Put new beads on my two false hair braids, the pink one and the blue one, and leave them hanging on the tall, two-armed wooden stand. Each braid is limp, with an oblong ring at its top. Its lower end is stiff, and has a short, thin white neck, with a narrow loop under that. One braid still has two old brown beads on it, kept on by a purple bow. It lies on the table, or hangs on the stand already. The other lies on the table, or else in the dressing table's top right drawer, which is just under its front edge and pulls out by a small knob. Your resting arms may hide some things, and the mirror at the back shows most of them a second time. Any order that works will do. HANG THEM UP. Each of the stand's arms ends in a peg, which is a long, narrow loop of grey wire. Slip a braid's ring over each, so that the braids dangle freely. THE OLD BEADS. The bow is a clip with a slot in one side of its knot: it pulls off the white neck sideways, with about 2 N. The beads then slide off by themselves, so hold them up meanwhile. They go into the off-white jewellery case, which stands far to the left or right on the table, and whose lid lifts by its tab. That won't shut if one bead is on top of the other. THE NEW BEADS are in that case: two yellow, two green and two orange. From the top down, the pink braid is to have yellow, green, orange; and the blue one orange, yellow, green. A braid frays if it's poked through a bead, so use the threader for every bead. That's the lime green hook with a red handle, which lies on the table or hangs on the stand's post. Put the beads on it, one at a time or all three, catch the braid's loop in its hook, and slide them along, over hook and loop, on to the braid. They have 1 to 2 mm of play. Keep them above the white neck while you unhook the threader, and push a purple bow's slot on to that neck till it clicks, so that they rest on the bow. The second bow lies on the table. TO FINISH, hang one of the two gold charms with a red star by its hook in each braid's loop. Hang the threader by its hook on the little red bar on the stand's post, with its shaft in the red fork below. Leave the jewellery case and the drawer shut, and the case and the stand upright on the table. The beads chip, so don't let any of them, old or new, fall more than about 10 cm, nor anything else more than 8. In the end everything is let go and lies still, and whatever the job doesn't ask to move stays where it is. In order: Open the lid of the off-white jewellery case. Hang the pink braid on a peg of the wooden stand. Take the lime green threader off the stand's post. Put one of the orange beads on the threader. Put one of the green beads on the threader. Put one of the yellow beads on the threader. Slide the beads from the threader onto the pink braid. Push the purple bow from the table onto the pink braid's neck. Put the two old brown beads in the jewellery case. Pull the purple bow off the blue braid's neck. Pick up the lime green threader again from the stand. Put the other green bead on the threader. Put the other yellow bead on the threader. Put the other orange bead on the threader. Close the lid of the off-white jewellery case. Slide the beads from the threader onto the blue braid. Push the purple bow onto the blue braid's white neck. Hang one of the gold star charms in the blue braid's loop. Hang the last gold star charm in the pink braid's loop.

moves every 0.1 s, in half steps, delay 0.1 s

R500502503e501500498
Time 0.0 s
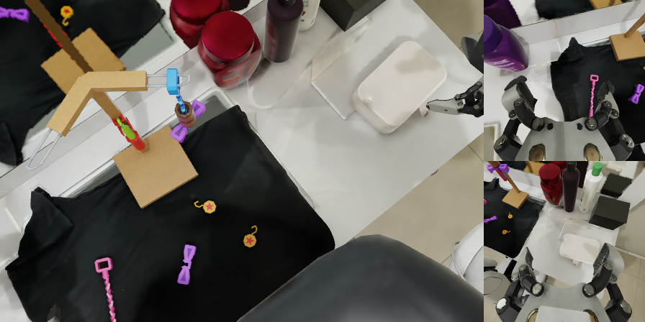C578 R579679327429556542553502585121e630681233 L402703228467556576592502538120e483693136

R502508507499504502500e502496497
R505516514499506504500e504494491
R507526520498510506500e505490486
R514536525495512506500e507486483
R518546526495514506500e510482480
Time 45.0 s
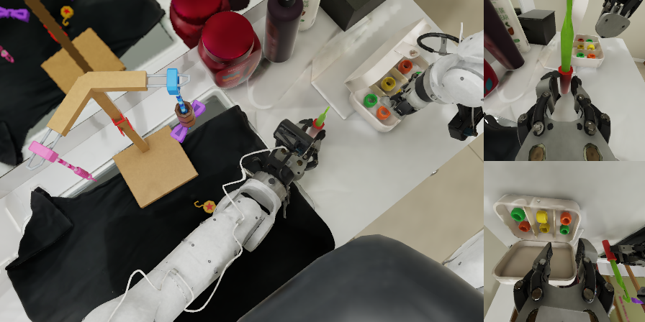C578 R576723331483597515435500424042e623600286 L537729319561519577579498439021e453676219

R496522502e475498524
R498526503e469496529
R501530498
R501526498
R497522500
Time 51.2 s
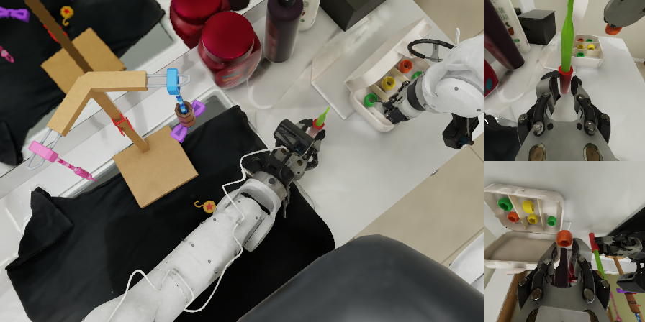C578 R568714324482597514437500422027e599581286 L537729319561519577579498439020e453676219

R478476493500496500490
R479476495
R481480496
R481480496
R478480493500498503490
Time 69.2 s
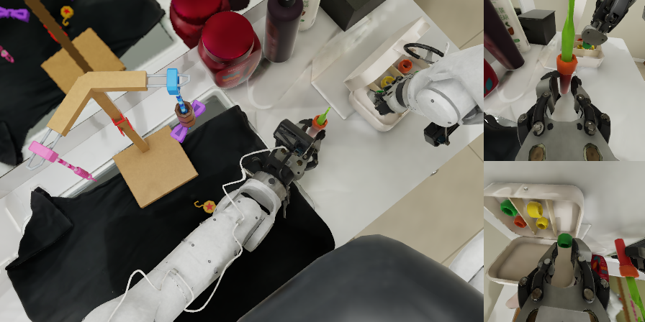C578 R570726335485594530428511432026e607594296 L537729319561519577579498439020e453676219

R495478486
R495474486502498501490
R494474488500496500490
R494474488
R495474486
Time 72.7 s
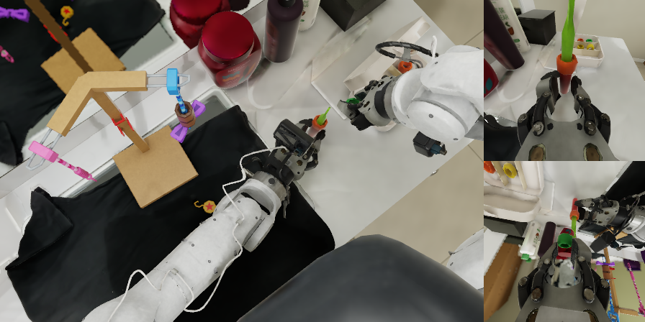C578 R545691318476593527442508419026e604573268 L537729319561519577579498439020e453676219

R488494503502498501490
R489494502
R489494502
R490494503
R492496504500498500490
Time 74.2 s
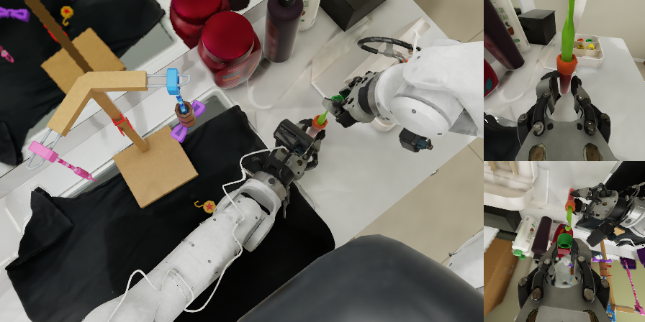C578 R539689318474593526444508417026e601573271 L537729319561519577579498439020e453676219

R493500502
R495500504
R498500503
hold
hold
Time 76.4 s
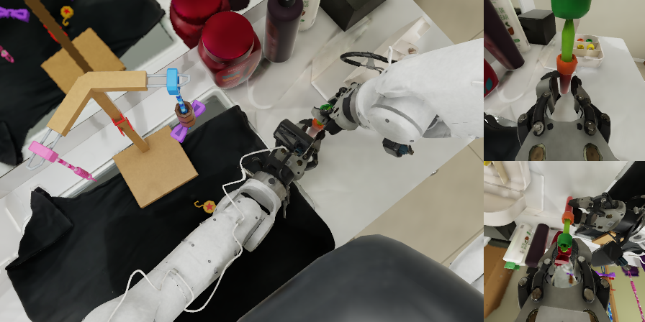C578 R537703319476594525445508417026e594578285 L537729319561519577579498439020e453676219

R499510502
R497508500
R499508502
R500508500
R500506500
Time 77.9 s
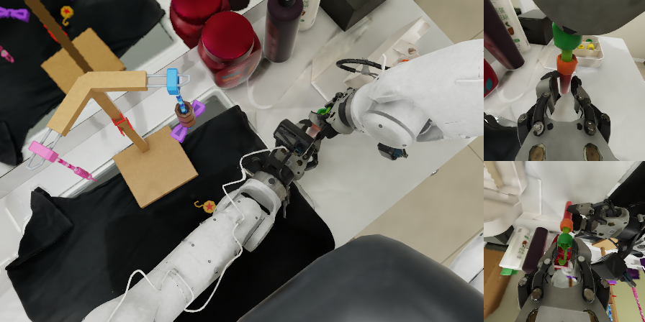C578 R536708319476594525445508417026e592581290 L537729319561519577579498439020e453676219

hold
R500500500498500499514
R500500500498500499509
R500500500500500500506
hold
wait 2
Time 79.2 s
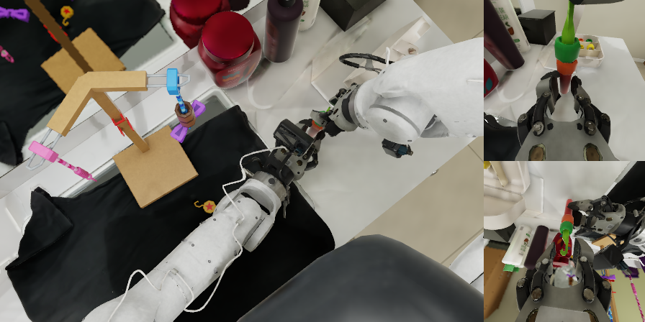C578 R537704319477594524445508417034e594579286 L537729319561519577579498439020e453676219

R500468503
R500468503
R500466503
R500474503
R499474504
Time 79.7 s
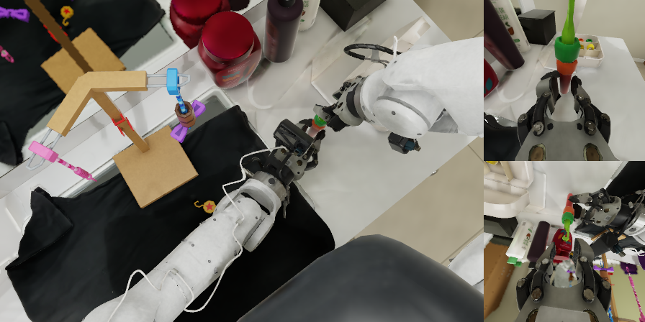C578 R537696319477594525445508417034e597575279 L537729319561519577579498439020e453676219

R500472500
R499472502
R499484502
R499494502
hold
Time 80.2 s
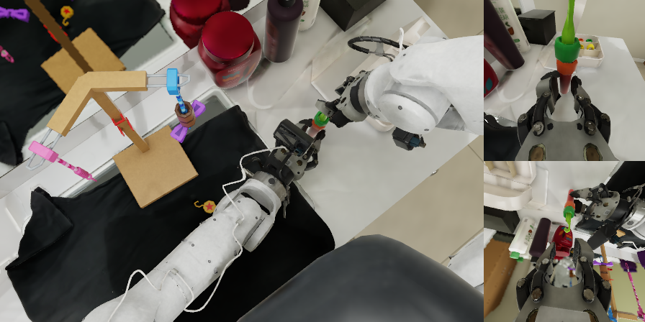C578 R537692319476594525445508417034e600574275 L537729319561519577579498439020e453676219

hold
R513502512500502500500e506504502
R552518541497510498500e522514511
R601538569494520495500e538528523
R647560573490526490500e548538526
R673574552488526486500e549542524
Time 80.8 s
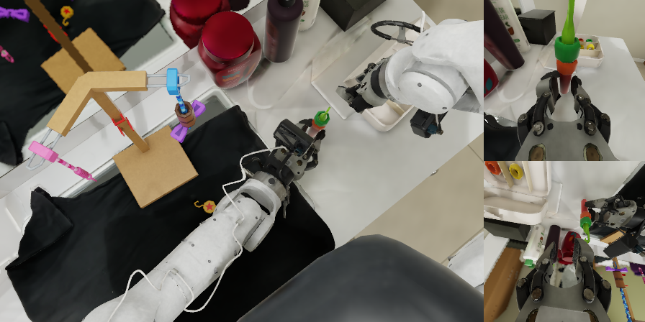C578 R552697328481595523439507421034e604577277 L537729319561519577579498439020e453676219

R661572527486522485500e543538519
R611552507490514490500e528526513
R546522504496506495500e512512507
R510504503
R499500504
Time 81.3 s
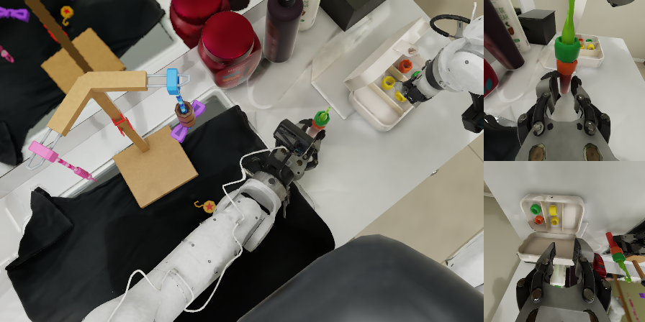C578 R579709332493598517430507429034e611584281 L537729319561519577579498439020e453676219

R499500504
R499500504
R499500504
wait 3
R502510507500500503500e508510506
R511536523500500507500e523536522
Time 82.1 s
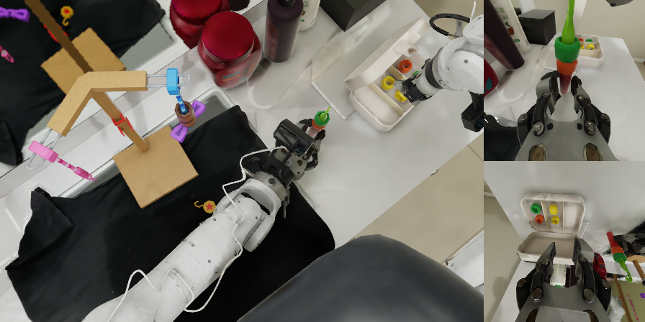C578 R579709333492598518430508429034e612585282 L537729319561519577579498439020e453676219

R525568533497502510500e539566538
R538592533496506512500e545584543
R543596519495506511500e541584535
R534570505495504506500e526560522
R516532499e511526508
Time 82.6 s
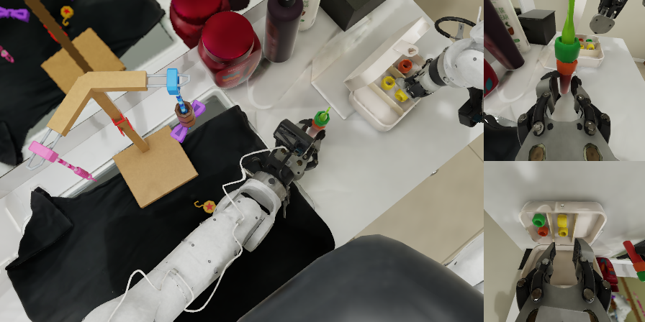C578 R585727340484597517428501430034e620600289 L537729319561519577579498439020e453676219

R504508498
hold
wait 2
R501510498
R500518500
R499520502500502500500
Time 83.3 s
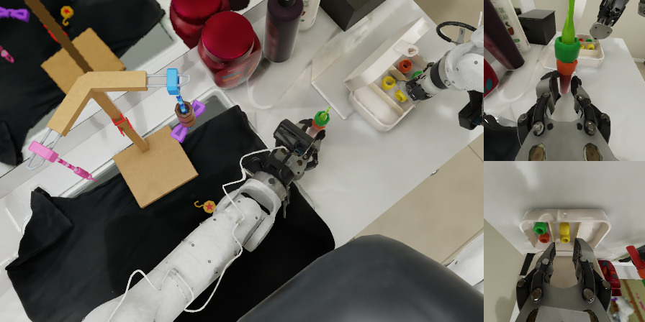C578 R587730340484597516428500431034e621603291 L537729319561519577579498439020e453676219

R499516502e481502519
R499516502e475496521
R503516500
R500514500
R499512502
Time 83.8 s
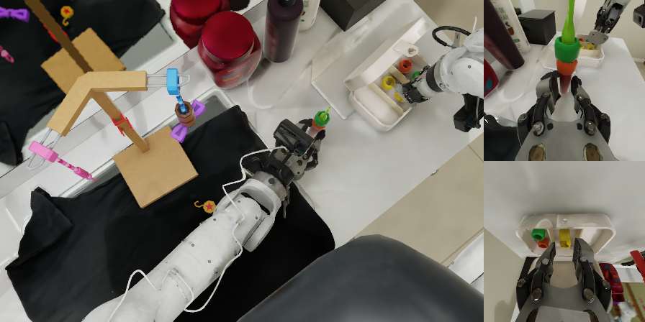C578 R587734340484597517427500431034e619605294 L537729319561519577579498439020e453676219

R499510502e482498514
R499510502e475494517
R503508500
R501508498
R499508502
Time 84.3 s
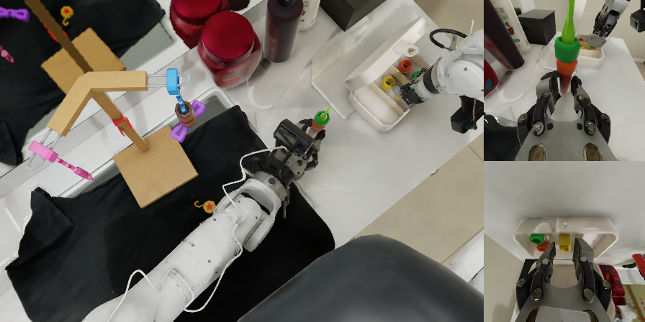C578 R587737341484597516427500431034e616606297 L537729319561519577579498439020e453676219

R499506502e482496511
R499504502e478494513
R502506501
R500508500
R497508500
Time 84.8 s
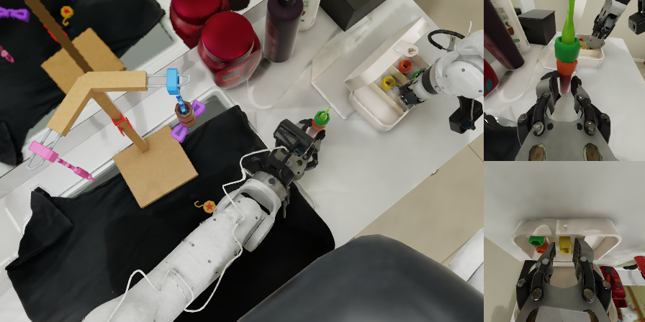C578 R586739341484597517427500431034e614606299 L537729319561519577579498439020e453676219

R497508500e485502511
R499508502e481500513
R502508501
R500504500498500499466
R500500500500502500467
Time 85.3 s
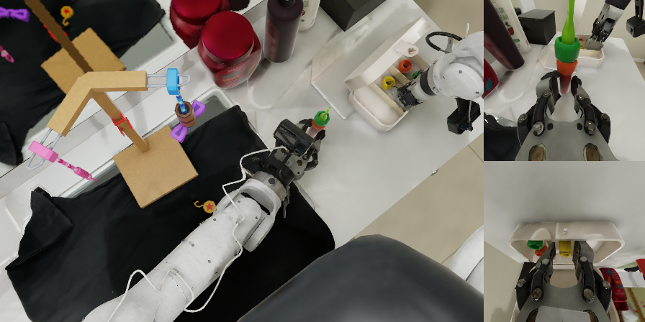C578 R586740341484597517428500431028e612607300 L537729319561519577579498439020e453676219

R498500499500502500480
R498500499500500500480
R498500499500500500480
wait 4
R500488497
R502476497
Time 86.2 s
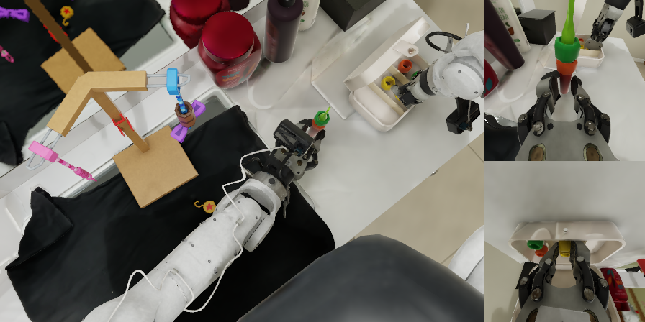C578 R586740341484597517427500432021e612606300 L537729319561519577579498439020e453676219

R502476501
R504476498
R506474492500504500490
R509472492e484468491
R509472492500504500490e484468488
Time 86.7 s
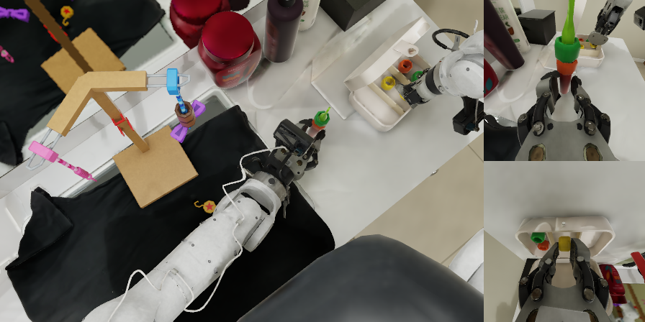C578 R587734339484597517426500433021e610601298 L537729319561519577579498439020e453676219

R509476492
R511486485500508500490
R514494481502512501490
R518498476500514500490
R515498476500514500490
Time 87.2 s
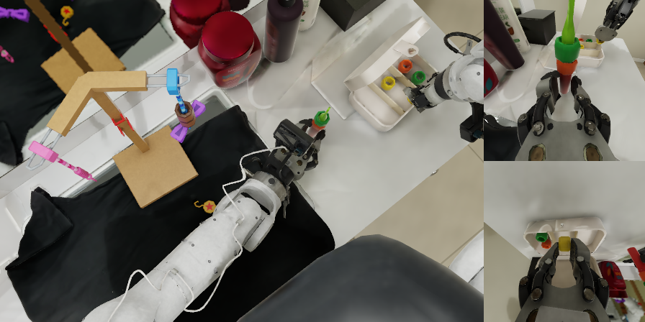C578 R590731335486597517422499438021e609596295 L537729319561519577579498439020e453676219

R513498479500510500490
R515498479500510500490
R517498480501512498490
R517500477501514498490
R515498476500514500490
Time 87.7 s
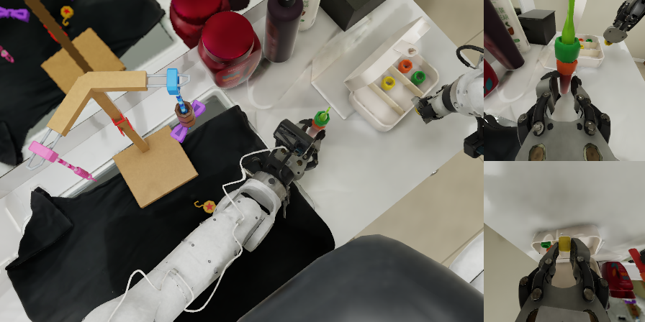C578 R593731329488597519415500447021e610594293 L537729319561519577579498439020e453676219

R514498478500510500490
R514504481502510501490
R514508481500512500490
R515512476500512500490
R514512478500512500490
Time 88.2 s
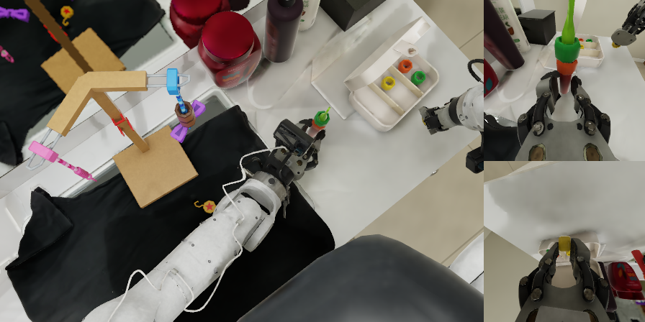C578 R597732324490597520410500456021e611594292 L537729319561519577579498439020e453676219

R510510483500508500490
R505514494
R502522497
R504526498500502500490
R502522501
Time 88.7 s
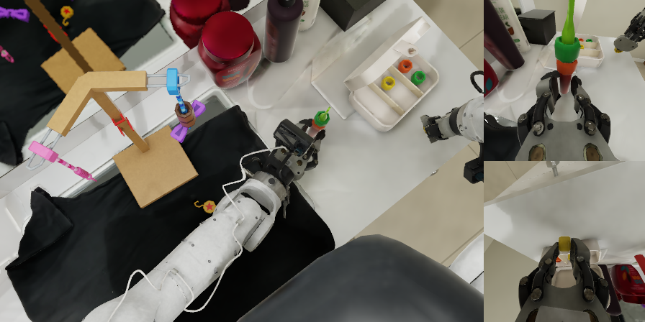C578 R599736321490597521408500460021e613596293 L537729319561519577579498439020e453676219

R502512501
R503512502
R502516504
R502518504
R500514503
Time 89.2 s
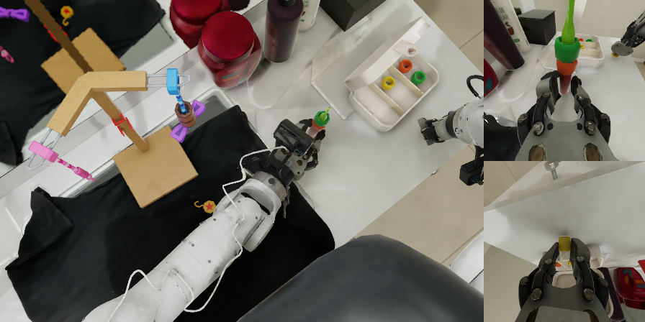C578 R599740320490597521408499460021e615600295 L537729319561519577579498439020e453676219

R503508502500500500520
R503504502500500500520
R502500504500500500516
R502500501
hold
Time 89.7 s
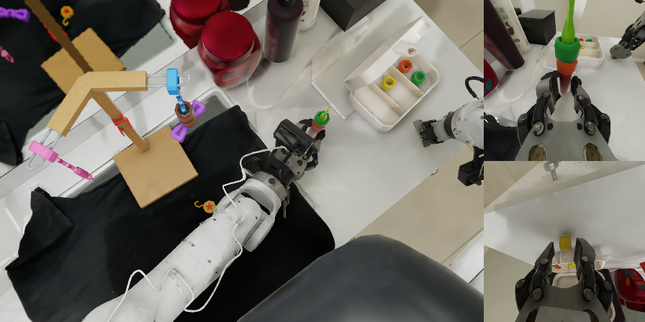C578 R599742320490597520408499461039e615602295 L537729319561519577579498439020e453676219

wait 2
R500488500
R500476500
R499476502
R500480500497514500500
R500482497494528501500
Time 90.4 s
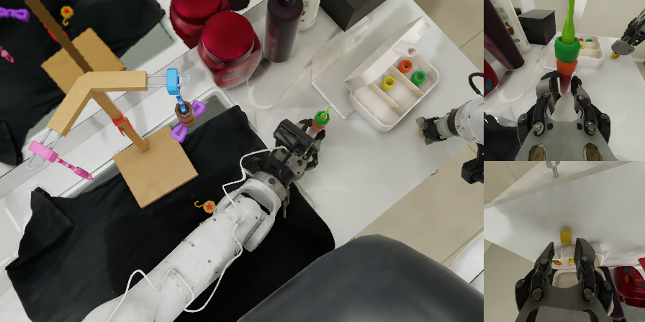C578 R599738321491597520407499462039e614599294 L537729319561519577579498439020e453676219

R498488499496534502500
R497494500495536504500
R497500498493536502500
R497500500493536502500
R496498502495536504500
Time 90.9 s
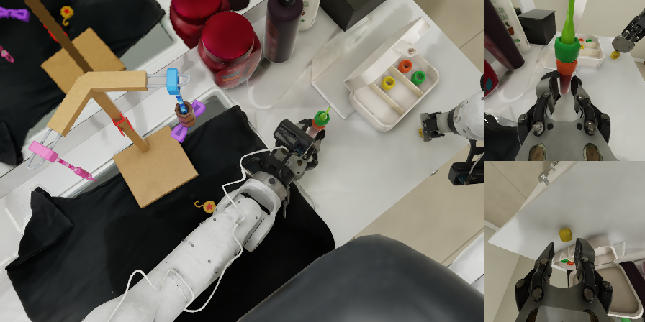C578 R600736320496598517400497493039e616597292 L537729319561519577579498439020e453676219

R498498503495536504500
R496498502495536504500
R496498502495538504500
R496500502495538504500
R496500505495536504500
